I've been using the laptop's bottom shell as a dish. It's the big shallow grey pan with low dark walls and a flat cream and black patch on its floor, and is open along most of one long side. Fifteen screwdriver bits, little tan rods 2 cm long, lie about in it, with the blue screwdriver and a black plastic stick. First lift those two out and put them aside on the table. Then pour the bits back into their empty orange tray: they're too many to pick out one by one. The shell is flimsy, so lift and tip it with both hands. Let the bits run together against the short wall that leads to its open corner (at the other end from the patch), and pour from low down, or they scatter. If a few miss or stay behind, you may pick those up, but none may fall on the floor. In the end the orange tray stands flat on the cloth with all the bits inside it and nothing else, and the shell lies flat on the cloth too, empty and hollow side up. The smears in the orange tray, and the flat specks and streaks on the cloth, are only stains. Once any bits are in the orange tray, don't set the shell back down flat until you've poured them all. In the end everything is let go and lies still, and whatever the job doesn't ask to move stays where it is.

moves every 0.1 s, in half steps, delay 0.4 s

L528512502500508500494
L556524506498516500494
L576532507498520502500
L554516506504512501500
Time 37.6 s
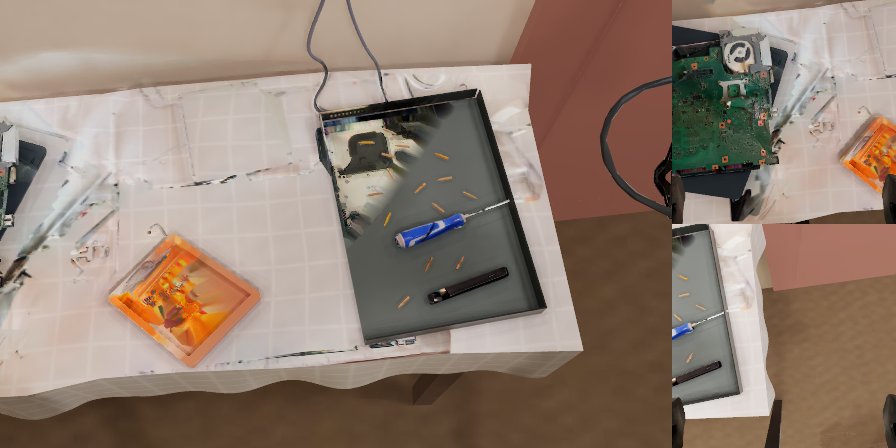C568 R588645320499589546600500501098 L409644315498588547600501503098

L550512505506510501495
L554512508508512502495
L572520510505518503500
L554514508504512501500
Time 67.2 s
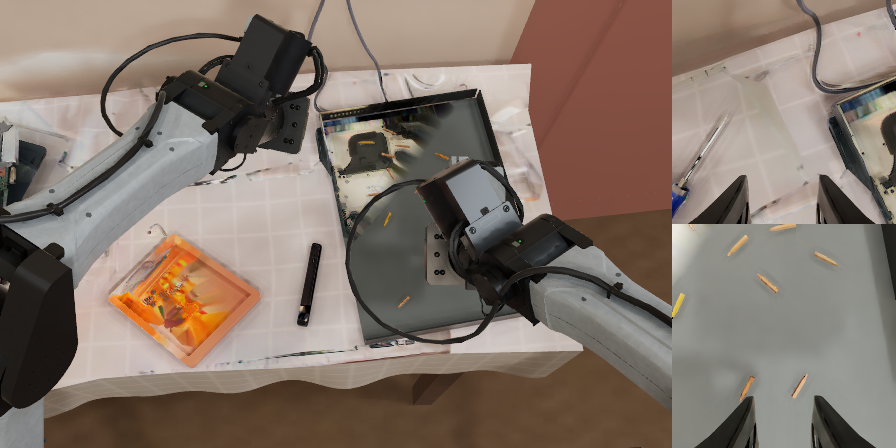C568 R542702323500590543600499503029 L486693361510583554598501481035

R526452547543478510500 L509542504501464506500
R507464543539480509500 L496552501498470508500
R496476538537480508500 L490560500498476510500
R495486530533484507500 L491564502498480510500
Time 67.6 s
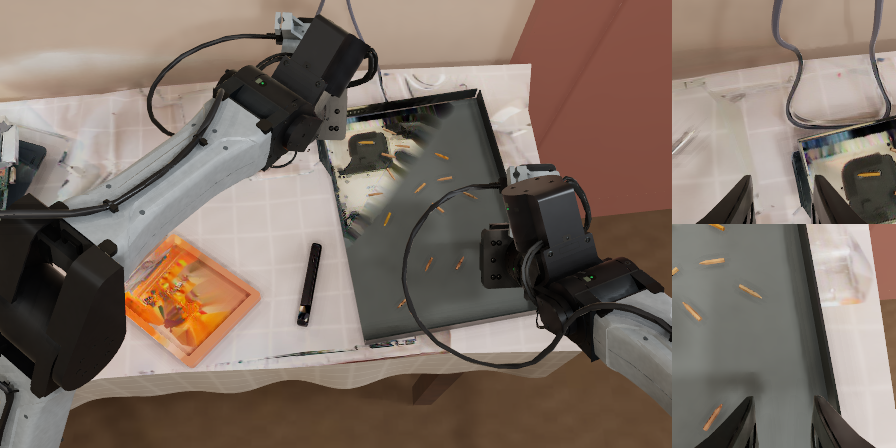C568 R557702326498582557600498507029 L496693365502580559600498499030

R497486530531488509500 L494566501498484510500
R496478534529490509500 L496558499498488510500
R495476534527492508500 L498550502500488508500
R495476530525492508500 L497546503500490508500
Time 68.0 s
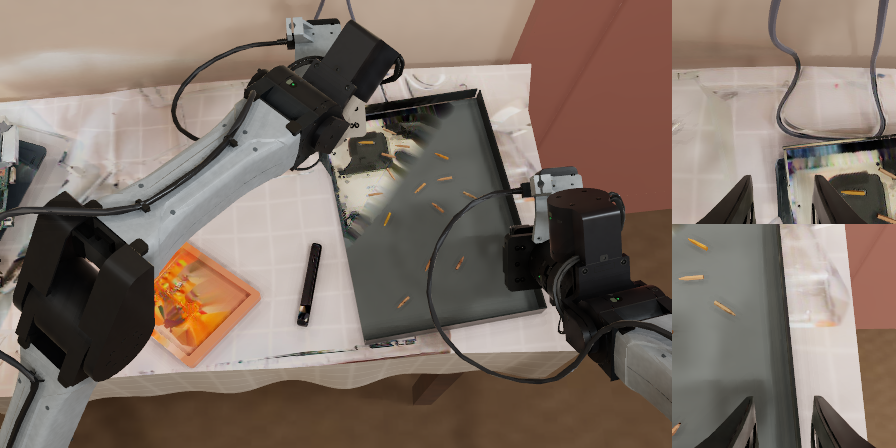C568 R562704329494576565599497513029 L498695365496580560599497510030

R496478528525492508500 L497546503500490508500
R499480524523492507500 L497548503500490508500
R497478524523494507500 L497546503500490508500
R492472525521494507500 L495542503500492508500
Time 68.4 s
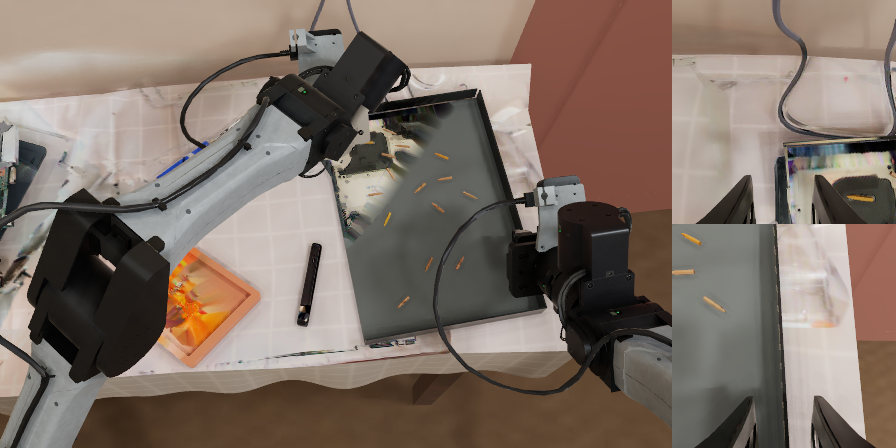C568 R563707329491572569599497515029 L499699365493580560599498514030

R490466524519494506500 L495538503500494508500
R493466523517496506500 L494536501500494508500
R493468521517496506500 L494536501500494508500
R494468519515496505500 L494536501500494508500
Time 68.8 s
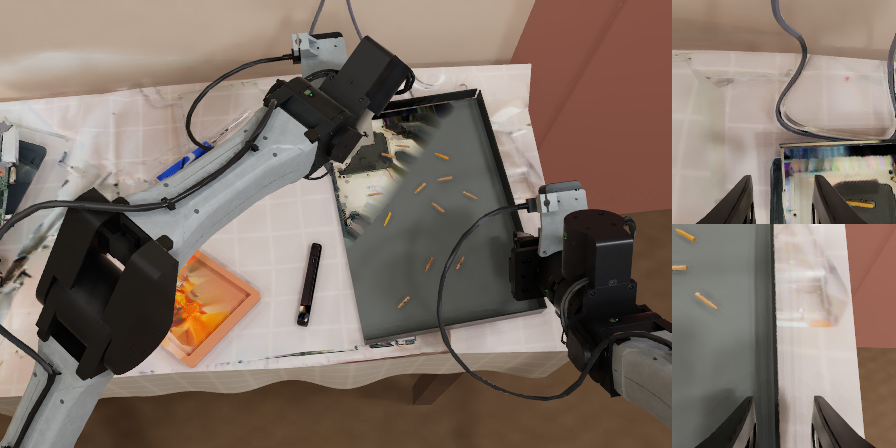C568 R564709330490570571599497516029 L499701365492580560599498516030

R494470517515496505500 L494536501500496508500
R494472517513496507500 L494536501500496508500
R494472517513496507500 L494534501498496508500
R494472517513496507500 L492530498498496508500
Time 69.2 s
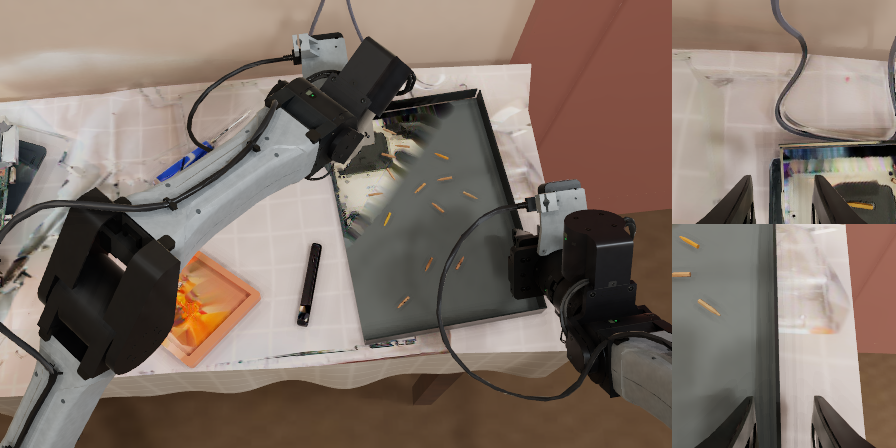C568 R563709331489568572598497517029 L499701365492580560599498517030

R492472517513496505500 L492530498499496506500
R492472517513498505500 L494526499499496506500
R494472517513498505500 L494526499499498506500
R495472515513498505500 L494526499499498506500
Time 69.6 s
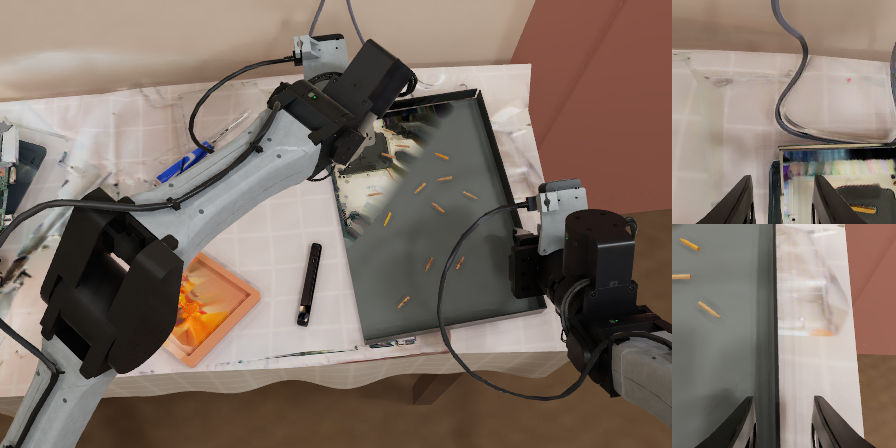C568 R563708331489568573598497517029 L499702366491579560598498517030

R496472518513498505500 L494528499499498506500
R494472517513498505500 L494528499499498506500
R495472515513498505500 L492528498498498508500
R494472517513498505500 L493528496496498507500
R495472515513498505500 L493528496496498507500
R494472517513498505500 L493528496496498507500
R494472517513498505500 L493528496496498507500
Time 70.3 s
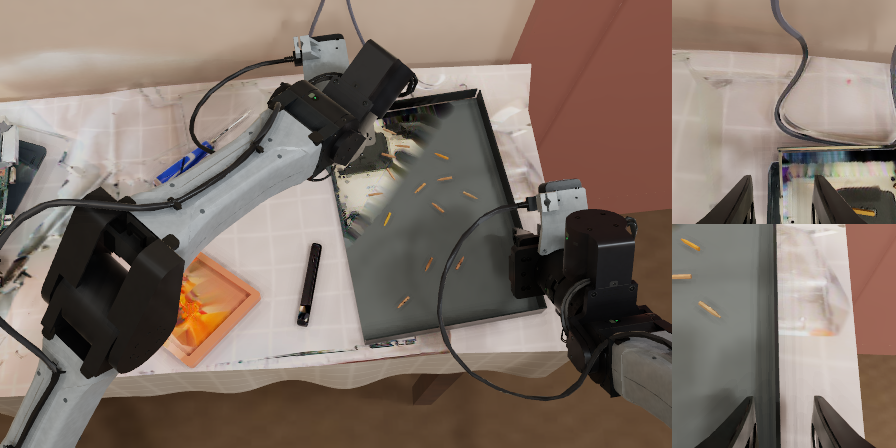C568 R563708331489568573598497517029 L500702366491579561598498518030

R495472515513498505500 L493528496496498507500
R494472517513498505500 L493524496497498505500
R495472515513498505500 L495516497
R496472518513498505500 L497504497
R497472516513498505500 L496502499
R494472517513498505500 L496502499
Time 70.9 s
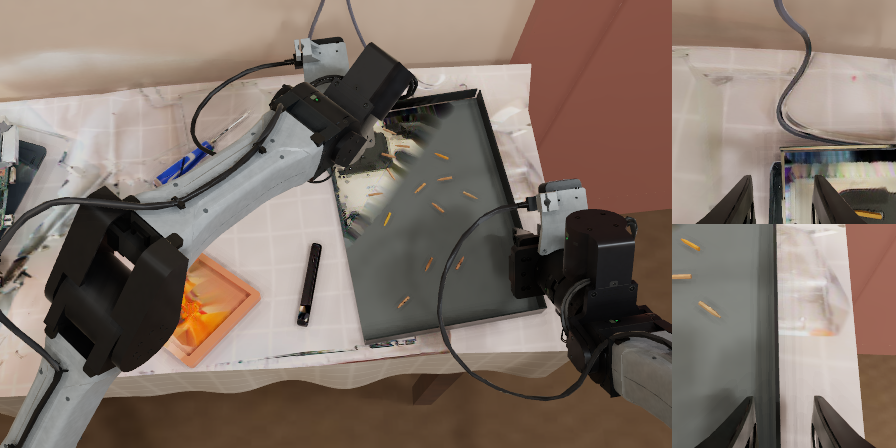C568 R563708331489568573598497517029 L499704366489579560598499518030

R492486517513498505495 L500514498500498502493
R492496517513498505495 L502522498500498502493
R493504515513498505500 L505530497
R494492517515498505500 L504524499
R493480521517498506500 L502520500
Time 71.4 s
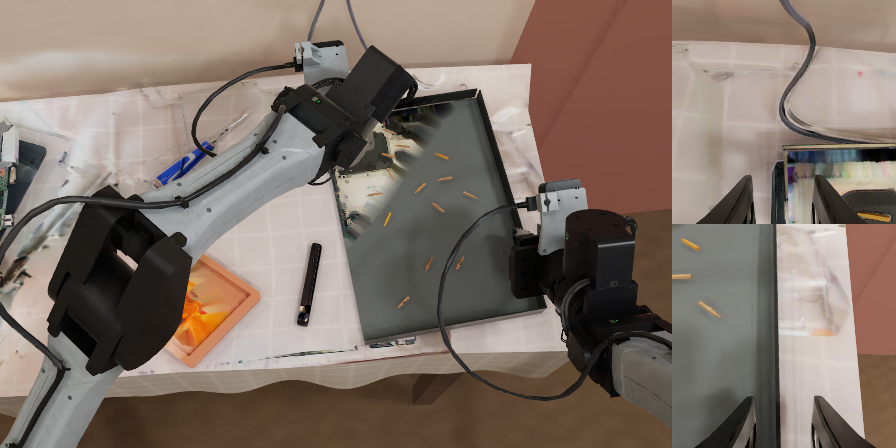C568 R563709331489568573598497517028 L499705366489580560598500518029

R492474525519498506500 L500518502
R493482521517498506500 L498522502
R494486519515498505500 L496530499
R494488517513498505500 L495532497
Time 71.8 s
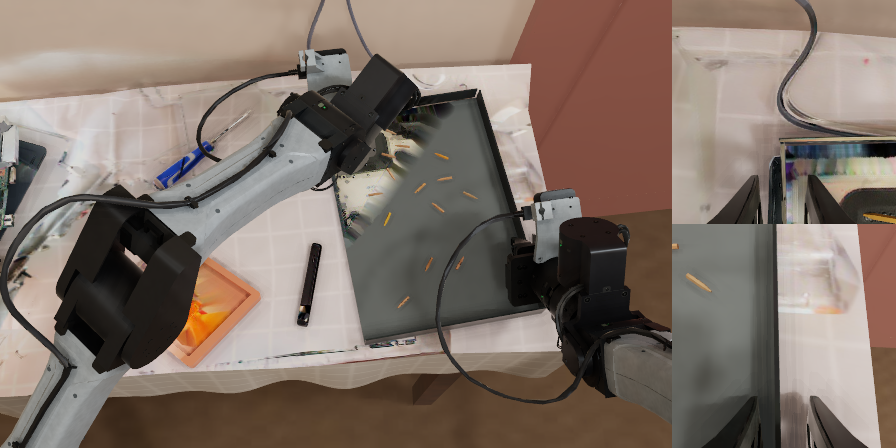C568 R564714330489569571598497517025 L500709365488580559598502518024

R495492513511498505500 L495534497
R496492509509498504500 L495526497
R497492505507498504500 L495520497
R497492503505498505500 L495516497
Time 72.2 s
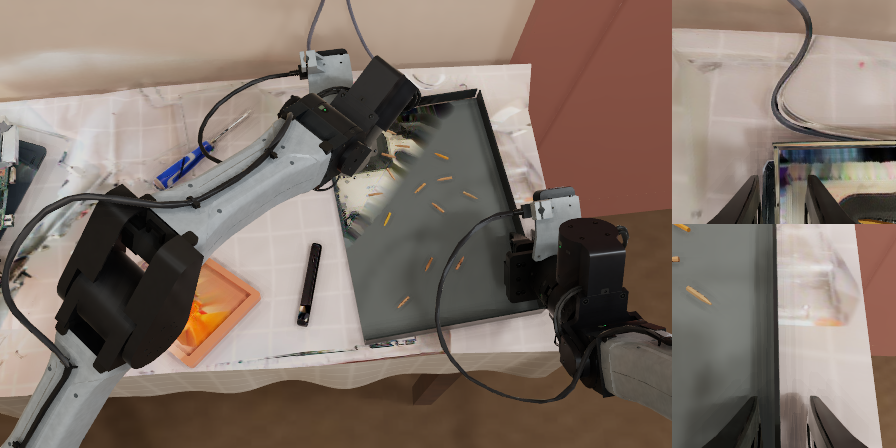C568 R563714331489567574598497517025 L500710366488579560598500519024

R496492501 L495514497
R496492501 L495514497
R493492503 L495514497
R495492503 L495514497
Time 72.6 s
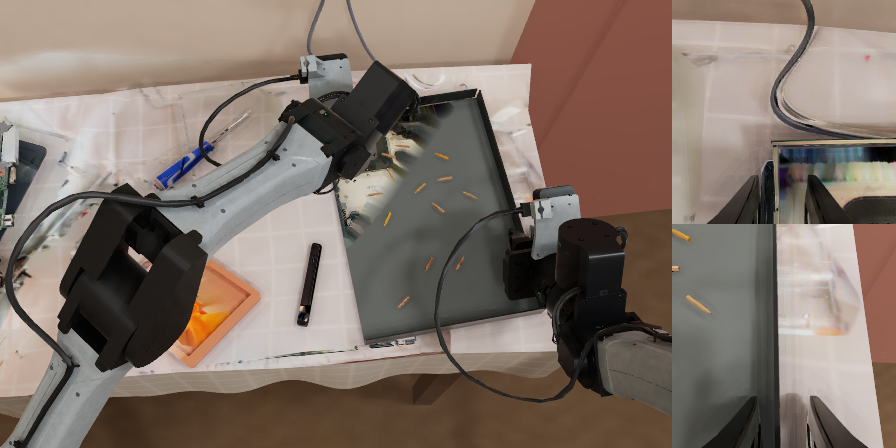C568 R563714332488565575598497517025 L500712366488579560598500519024

R493492503 L495514497
R493492503 L495514497
R493492503 L495514497
R493492503 L495512497
R493492503 L497510497
R493492503 L496506499
R495492503 L498502500
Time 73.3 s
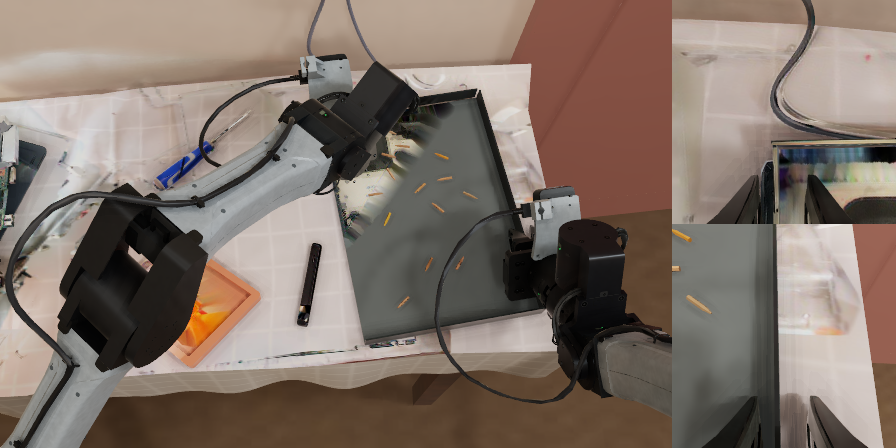C568 R563714332488564576598497517025 L500712366488579560598500519024

R495492503
R495492503
R497492503
R497492503
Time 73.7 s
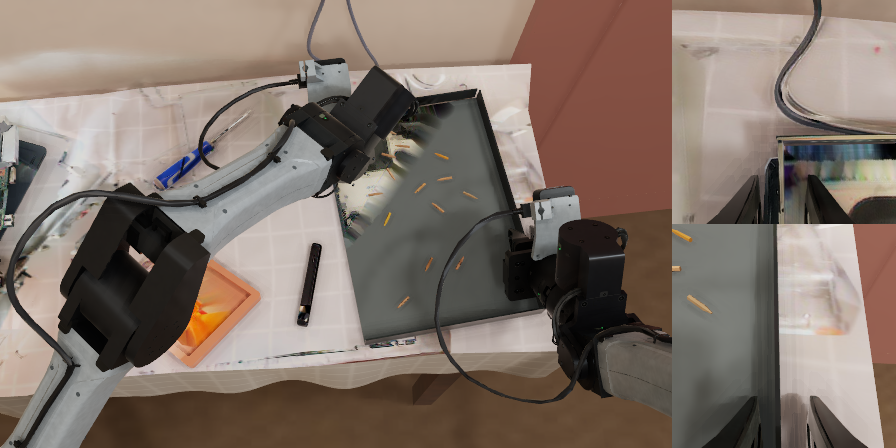C568 R563714332488564576598498518025 L500714365488580559598501519024

R497492503
R497492503
R497492503
R497492503
R497492503
R499492504
R499492504
R501492504
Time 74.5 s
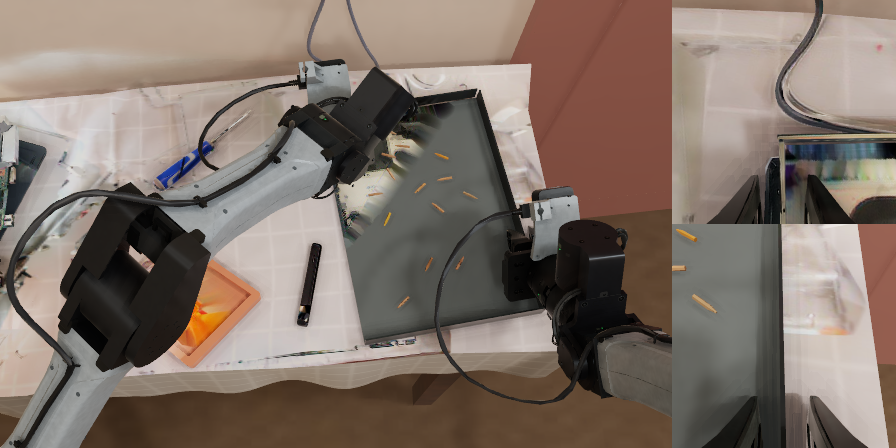C568 R562714332487564575598498518025 L500714365488580559598501519024

R501492504
R501492504502502500475 L500496500502500500476
R501492504502502500475 L500496500500500500476
R501492504502502500492 L502496500500500500493
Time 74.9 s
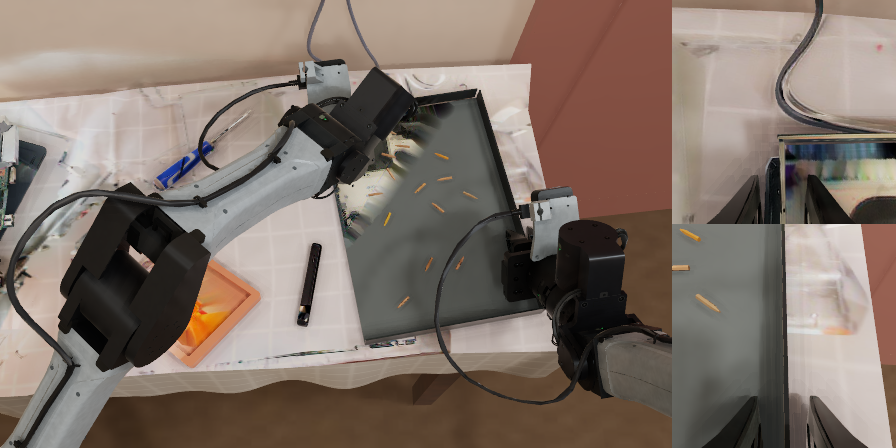C568 R562714332486564575598499519025 L499714365488580559598501519024

R501492504 L500496500
R501492504 L500496500
R501492504 L500496500
R500480500504500501499 L500476498502502500498
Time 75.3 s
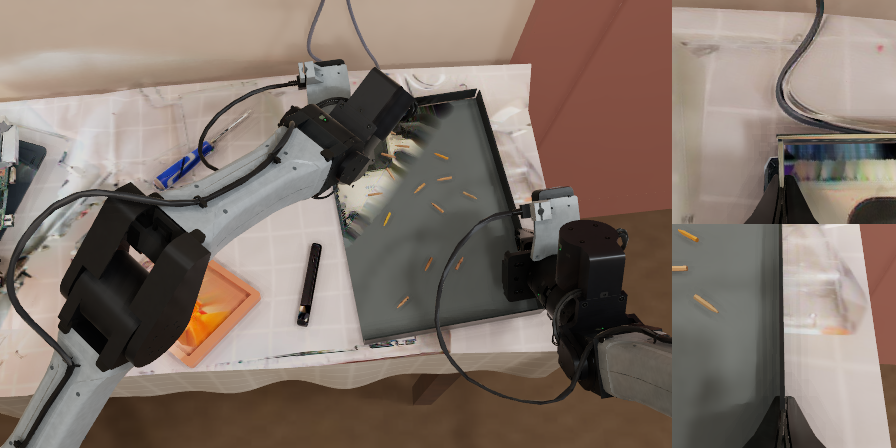C568 R562714332486564575598499519002 L499714365488580559598501519002

R498466498506500501499 L498456498503502503498
R497450497508500502499 L497436495505502503498
R494438501511500505499 L492416498509500506498
R494426509515500505499 L491396502513500507498
R491418514517500506499 L488382506515500507498
R489428520517498506499 L488396510515498507498
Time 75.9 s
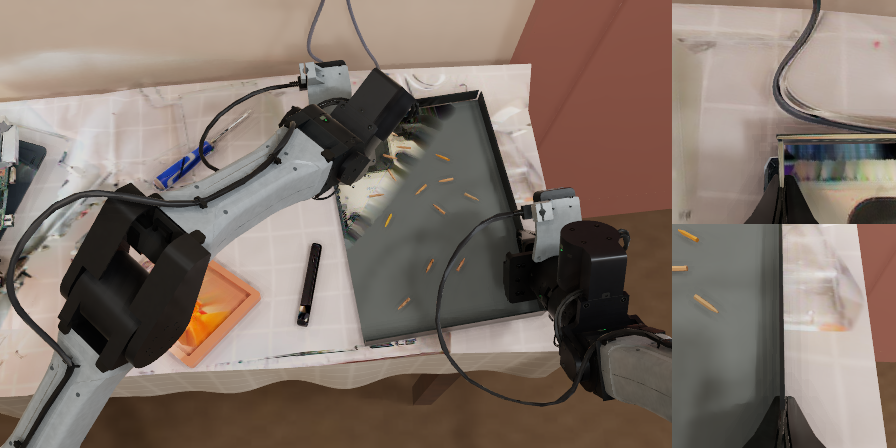C568 R563713331487565575598499518002 L500714364488580559598500519002

R490440526518498504499 L485412511513498505498
R490454526516498503499 L485430511513498505498
R490458526514498501499 L487438511512498503498
R490458526514498501499 L487438511512498503498
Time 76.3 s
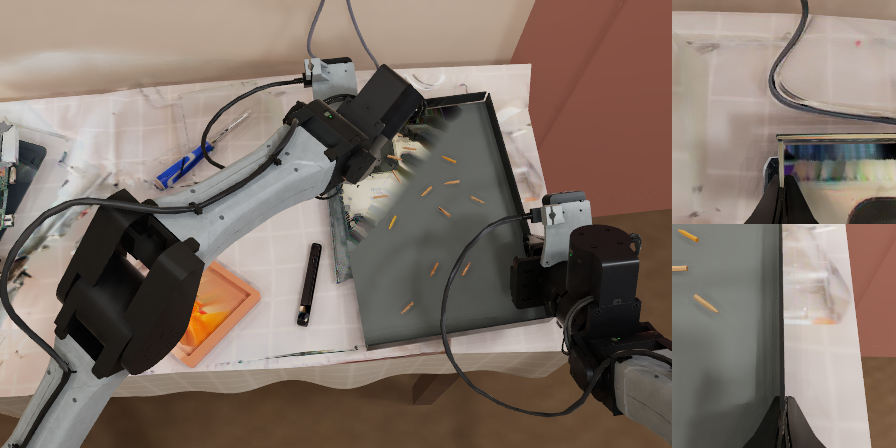C568 R563708328487565575599500517002 L501708363488580559598502517002

R490458526516498502499 L487438511512498503498
R492456527516498502499 L487436511512498503498
R492456527516498502499 L489436512512498503498
R492456527516498502499 L489436512512498503498
R492456527516498502499 L489436514514498503498
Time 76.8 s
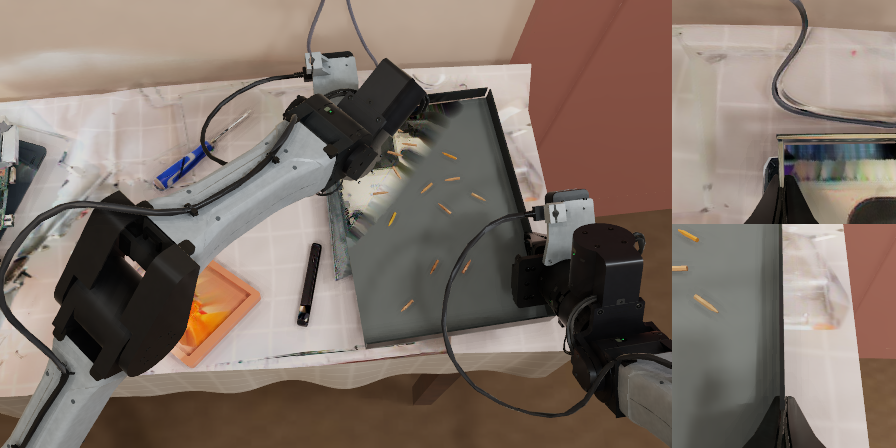C568 R563707328487565575599501517002 L501706363487580559598503517002

R491456529516498502499 L489436514514498501498
R494456527516498500499 L489438514514498501498
R494460525516498502499 L489438512512498503498
R493462523514498501499 L492442510512498503498
R493464523514498501499 L492444510512498503498
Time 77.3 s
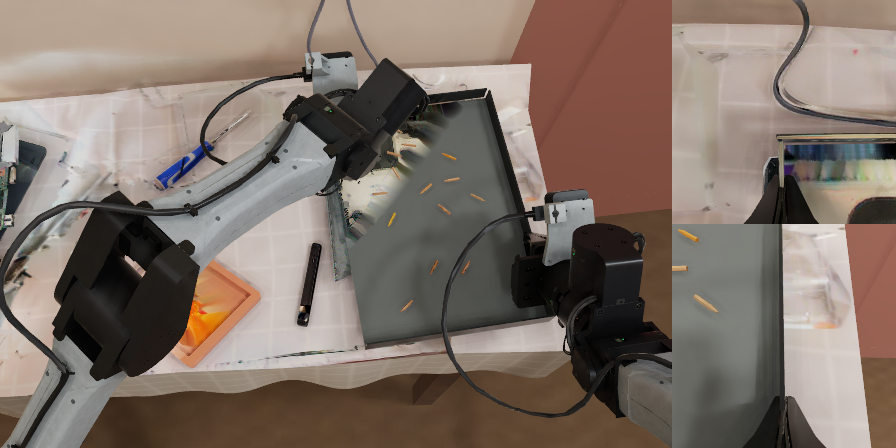C568 R563707328486565575599502517002 L501706362487580559598503517002

R493464523514498501499 L492444510512498503498
R493464523514498501499 L492444510512498503498
R493464523514498501499 L492444510512498503498
R493464523514498501499 L492444510512498503498
R495468521514500501499 L492448510512498503498
R497476516512500501499 L494460507508500502498
R498486508508500500499 L495476505
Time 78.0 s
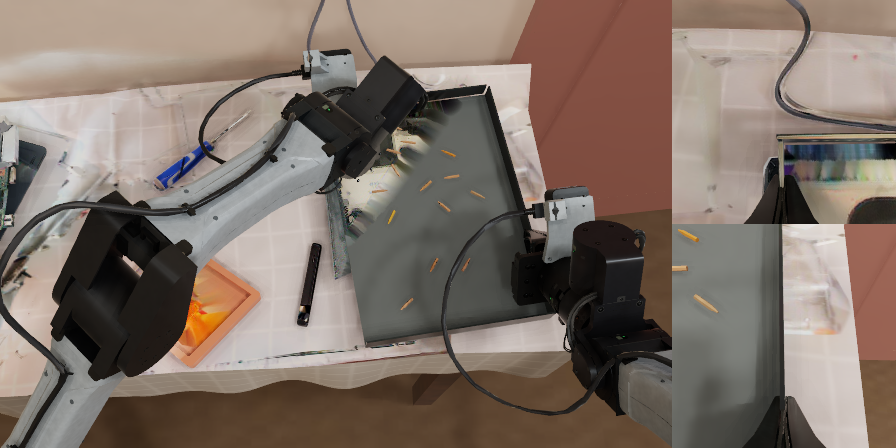C568 R563706329486565575599501517002 L501705363487580559598503518002

R502494502 L500492502
L500496498
L502496498
R473492502508506500499 L478482507506506501498
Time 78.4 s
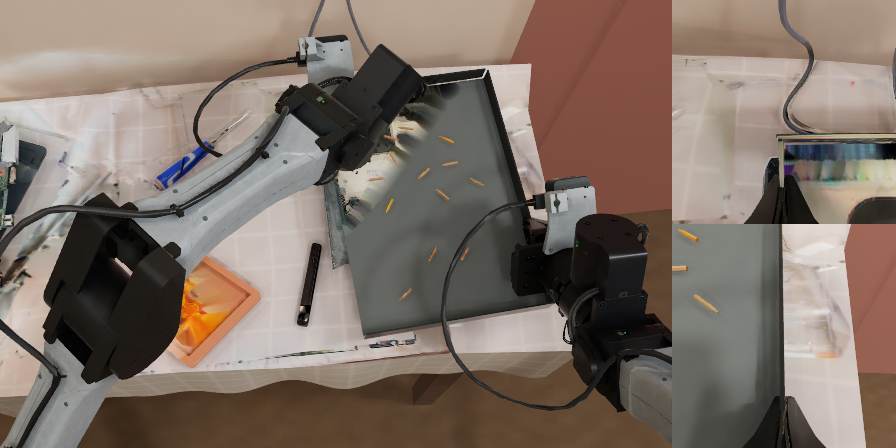C568 R562702331485561578598501518002 L499699364486577563598503519002

R444486504512510501499 L453466518510510502498
R446486504512510503499 L456468515510510502498
R444484510516512502499 L456462523514512501498
R442486512517514498499 L457468527515514499498
R449492507513512497499 L464482523511514498498
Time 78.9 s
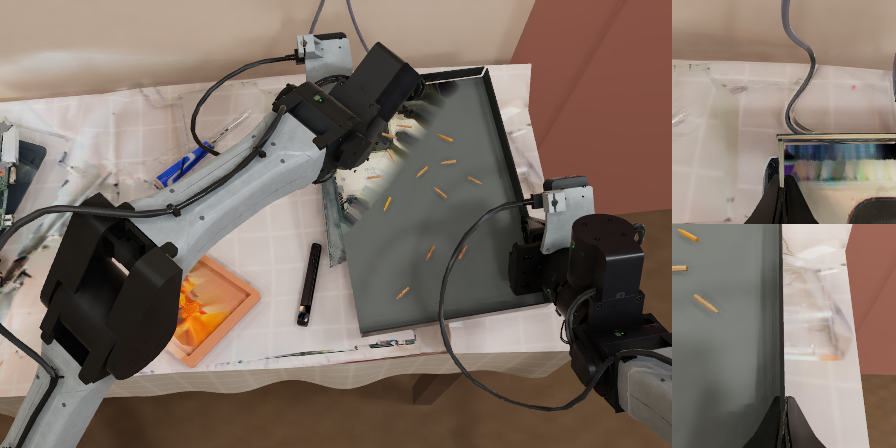C568 R559701331485560579598501517002 L497698365486576564598503519002

R447488509515514497499 L462476524513516497498
R443484508517516496499 L461472526515518497498
R452490506513514495499 L467482521511516496498
R447486507515516495499 L466474525513518497498
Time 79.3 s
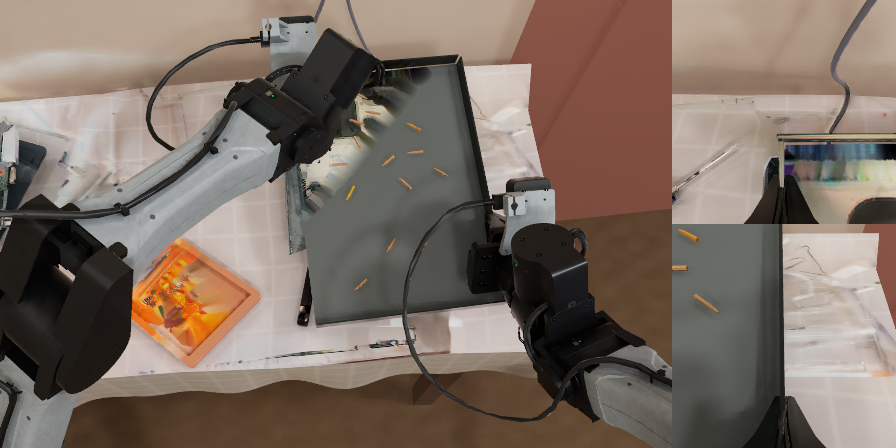C568 R548699331486554583599504514002 L487691367485571569599505516002

R445486506518518494499 L466472525515520495498
R452492504514516493499 L471482520511518496498
R452490504516516493499 L471476518513518497498
R454488502518518492499 L476472517515520495498
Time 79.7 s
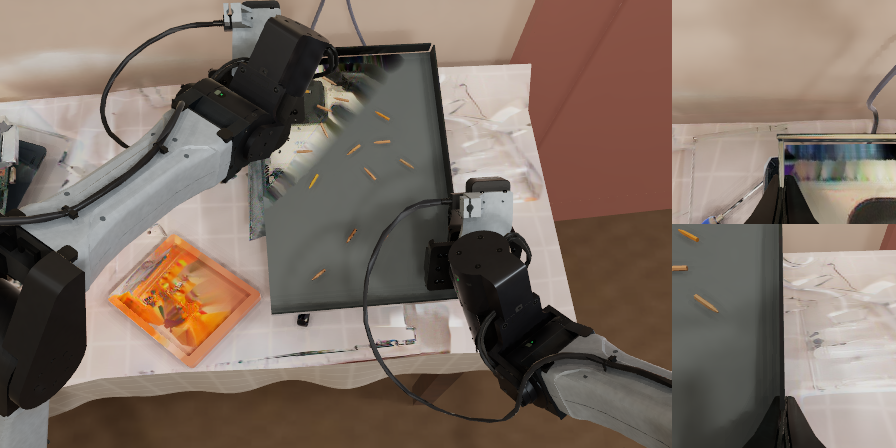C568 R537696332489549587599504510002 L478685370487567574599506512002

R461492500518516492499 L479476510515518495498
R473490500520514492499 L488474506515516495498
R498492498520512492499 L508476500515516495498
R509494496518512492499 L517480498515514495498
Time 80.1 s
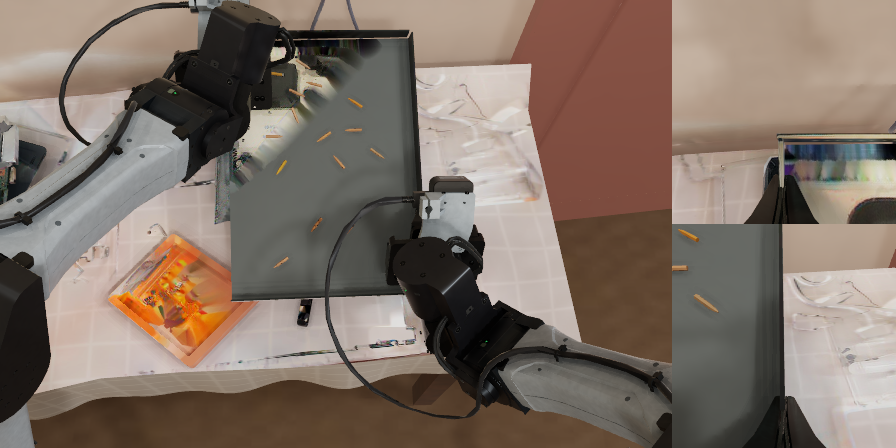C568 R527694333493543590600504506002 L470680373490562578600506508002

R515498495518510492499 L522484493515512495498
R518500494518510492499 L523484491515512497498
R520504492518508494499 L525486487515510499498
R521502490518508494499 L525484487515510499498
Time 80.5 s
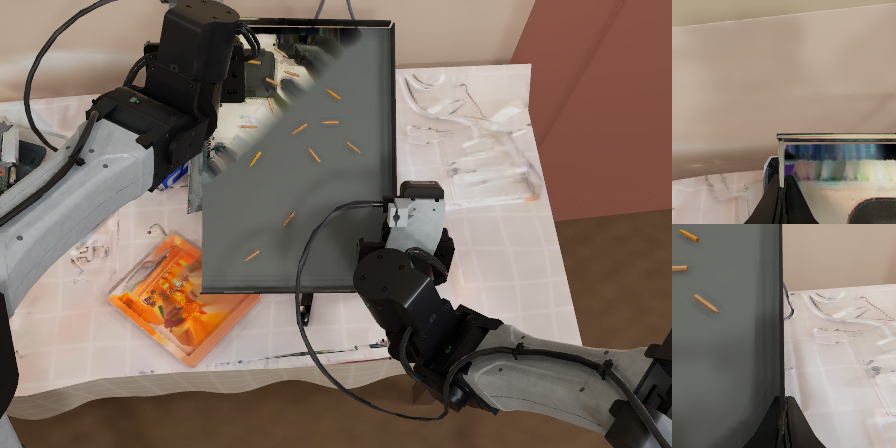C568 R520691333495535593600504503002 L464674373492555583600506506002

R521502490518508494499 L523486487515510499498
R519504490516508493499 L521490486513510499498
R516506491513508495499 L521496488509510498498
R518506492510508494499 L521502490506510499498
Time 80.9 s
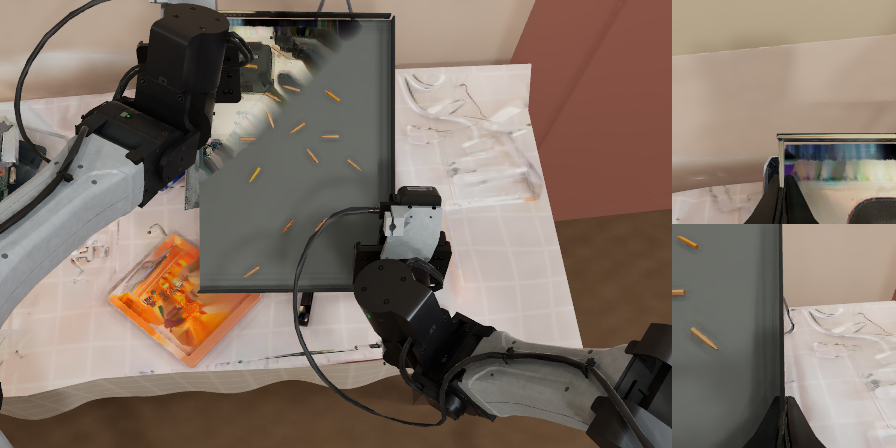C568 R520689332496528596600504503002 L464669371493548587600505505002

R518508492508508494499 L522510495504510499498
R518510492506506493499 L520516494500510498498
R516512491504506493499 L520520494500510498498
R517514489504506493499 L518522494500510498498
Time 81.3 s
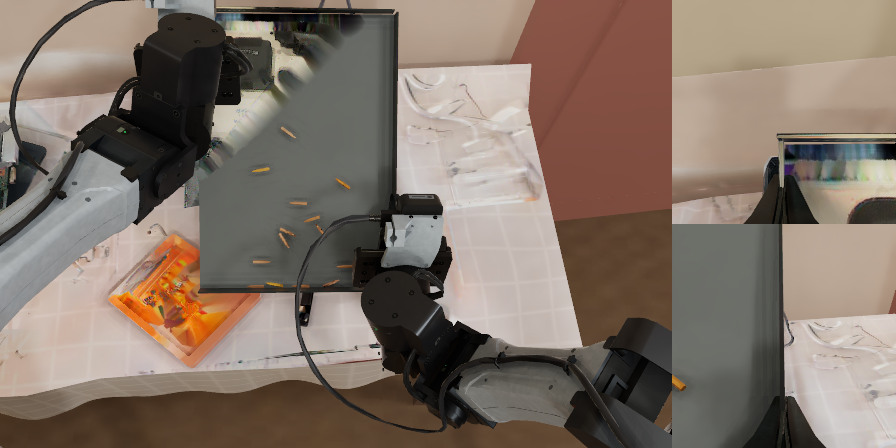C568 R520688332496521598600504503002 L464665370493542590600505505002

R515514489500506490499 L515528497497510495498
R514514491498508489499 L516534502495510495498
R514510493491508484499 L512552509488512489498
R512508492485510476499 L509568516482514482498
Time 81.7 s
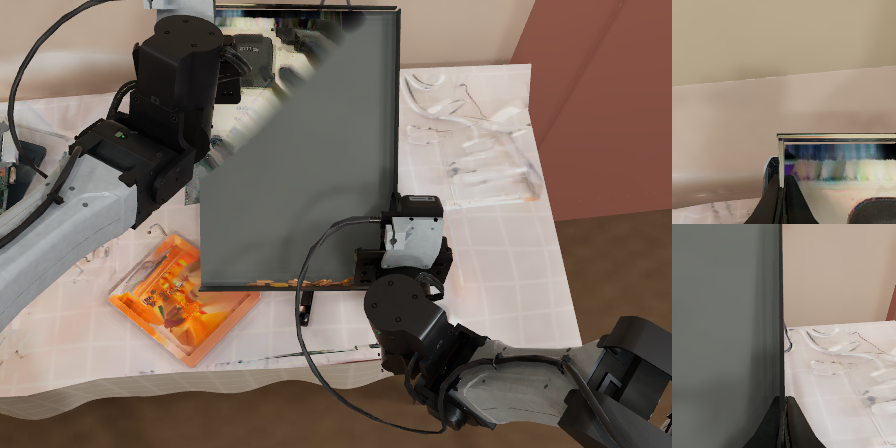C568 R520687332497518598600503502002 L465663369494540592600504505002

R510504494478510469499 L509592523475516474498
R511508496473512465499 L512608527470518471498
R516516493478512470499 L522594521475516476498
R516514493477512472499 L529588519476518478498
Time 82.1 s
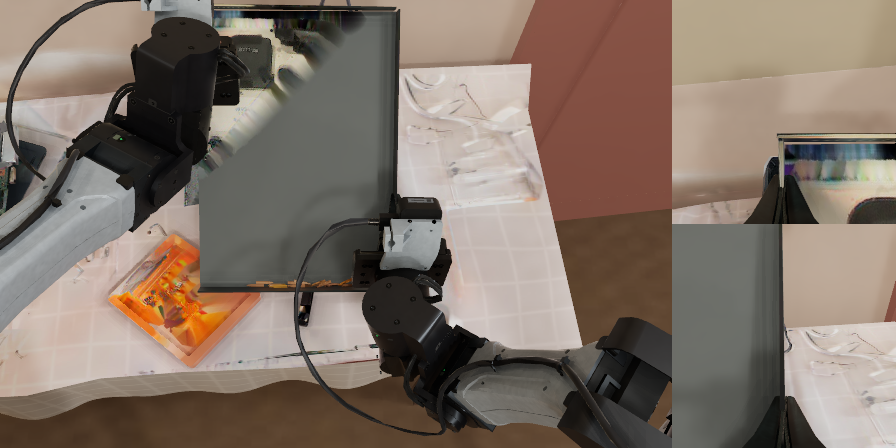C568 R520687331498519598600502502002 L464664369495540591600503504002

R518510492481512475499 L527580516478516479498
R517504496481512473499 L529576517478516479498
R520506494487512477499 L532560513484516482498
R520506494488512479499 L533554509487516483498
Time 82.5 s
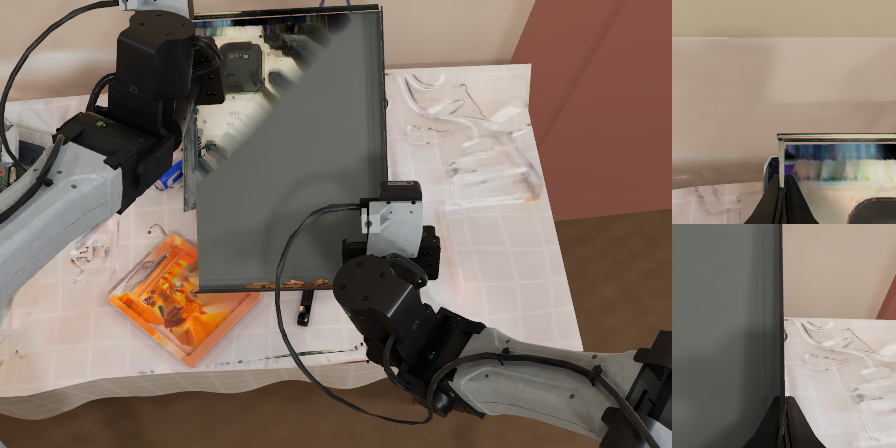C568 R518686332501529596600491501002 L460673372501550587600492503002

R522506493490512479499 L533550507487514485498
R522506495492512480499 L535548510489514483498
R523506497492510480499 L537546510489514485498
R521506497494510480499 L535544510491514486498
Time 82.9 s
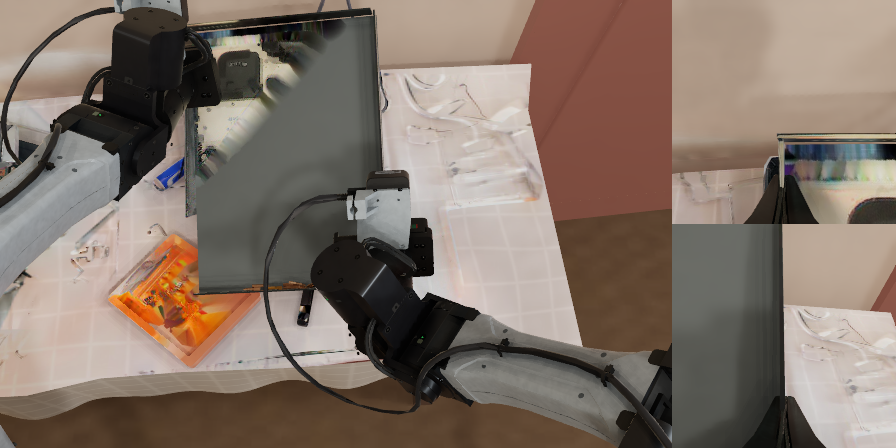C568 R517685332505536593599484501002 L459680374506556583599486503002

R519506498494510482499 L533542509491514486498
R519506498494510480499 L531544509491514486498
R517508498494510482499 L531540509491514486498
R519510498497510485499 L531534509494512488498
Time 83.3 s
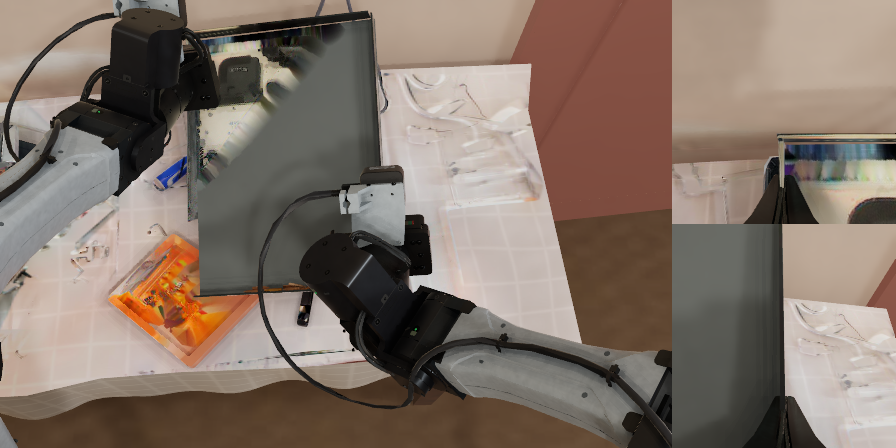C568 R516685332508540591598480501002 L460684375509559580598482503002

R517512498499508487499 L531530507496512491498
R517514498498508489499 L529526507497512493498
R517514498500508490499 L529526507497512493498
R517514498500508490499 L529526507497512493498
